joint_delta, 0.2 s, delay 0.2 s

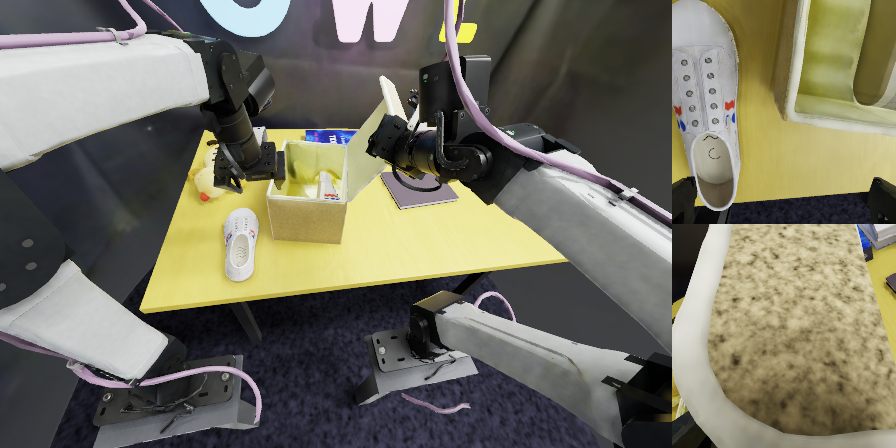R joints 16 49 52 -32 10 35, 295 -177 311, 88 6 -47, -17 -88 -44, 55. L joints -28 92 86 -68 -1 -26, 306 73 217, 25 -11 -96, -3 -99 10, 76. Camera -98 7 549, 64 -17 -75, -17 -98 8

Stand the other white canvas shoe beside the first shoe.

R500500500500500500501 L488600620494524520501
